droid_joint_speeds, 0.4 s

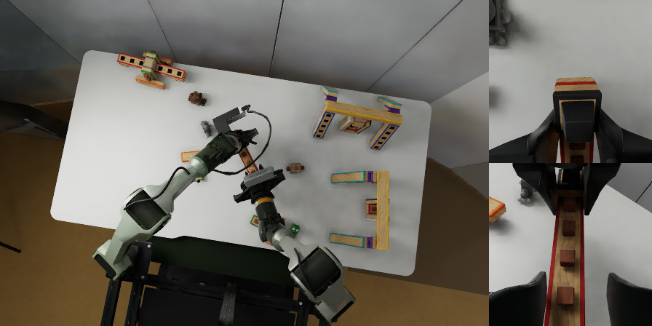R joints 50 114 -39 38 -37 -36, 325 -31 95, 72 34 -60, 57 -78 25, 45. L joints -37 125 -91 5 44 -75, 407 35 80, 25 -11 -96, 57 -79 24, 31. Camera 210 -23 1295, 11 2 -99, 18 -98 0

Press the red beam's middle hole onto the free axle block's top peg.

[0.00, 0.00, 0.00, 0.02, 0.00, 0.00, 0.54, -0.01, 0.00, 0.01, 0.02, 0.00, -0.03, 1.00]
